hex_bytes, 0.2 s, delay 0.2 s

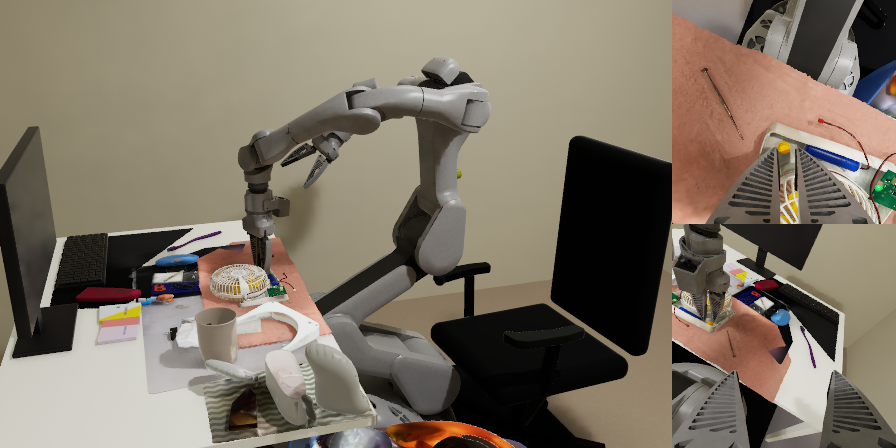R -134 593 2092, -72 63 -28, -60 -36 72, 119. L -215 787 1775, 0 100 -1, 64 -1 -77, 22. Camera 820, 0 34 94, 100 0 0

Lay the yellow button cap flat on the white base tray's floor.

80080080080080080003382881169D800800800D31
